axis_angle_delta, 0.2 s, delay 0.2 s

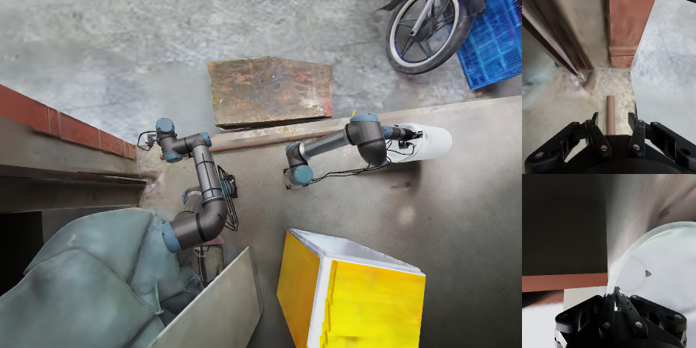R 119 -1026 446, -16 -96 -21, 4 21 -98, 4. L 285 531 386, -5 37 -93, 100 0 -5, 65. Camera -64 126 1539, 10 -11 -99, -16 -98 9

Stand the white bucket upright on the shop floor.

right position: -3.0 2.6 7.9; rotation: 0.99 -0.11 0.00 19.0; gripper: 0.0
left position: 0.0 0.0 0.0; gripper: 6.5
